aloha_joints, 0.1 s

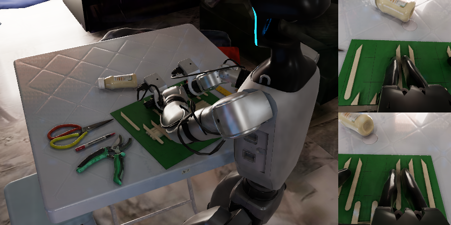R joints -23 -23 15 -1 59 43 -49, 364 -158 11, 72 -15 -67, -23 -97 -3, 8. L joints -55 3 -51 38 -67 27 40, 391 -36 10, 72 -16 -67, -22 -98 -1, 8. Camera -216 632 746, 48 -60 -65, -78 -62 0
[-0.953, 0.060, -0.887, 0.655, -1.161, 0.466, 0.692, 0.11, -0.397, -0.400, 0.258, -0.010, 1.025, 0.750, -0.857, 0.11]

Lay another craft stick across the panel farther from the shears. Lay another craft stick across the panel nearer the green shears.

[-0.957, 0.100, -0.858, 0.530, -1.208, 0.550, 0.778, 0.00, -0.407, -0.397, 0.215, -0.088, 1.089, 0.844, -0.951, 0.00]
